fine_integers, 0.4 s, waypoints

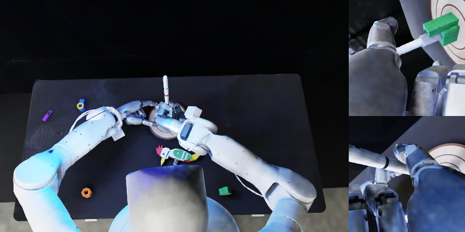R 525 23 182, 96 10 -26, 11 -99 1, 23, tips -46 -78 200, -44 -109 199, -26 -75 100, -5 -78 94, 13 -85 83. L 502 72 86, -25 -86 -45, 89 -2 -46, 78, tips -54 54 199, -55 145 199, -25 76 99, -4 79 94, 15 84 84. Camera 67 -8 1231, 36 0 -93, -1 -100 -1
52504,2295,18176,-24375,-1419,-18783,2346,-4591,-7771,20003,-4352,-10882,19945,-2567,-7545,10002,-466,-7802,9377,1343,-8480,8339,50190,7178,8601,14682,18903,-13671,7800,-5399,5370,19880,-5529,14462,19932,-2454,7649,9946,-435,7858,9414,1483,8423,8405

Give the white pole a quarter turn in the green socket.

52505,2300,18154,-24360,-1424,-18789,0,-4295,-8361,19753,-4139,-10263,19700,-2565,-7541,10007,-466,-7803,9377,1340,-8485,8335,50179,7165,8603,14683,18902,-13677,7971,-5396,5386,19881,-5520,14444,19934,-2456,7652,9942,-435,7858,9414,1483,8423,8404
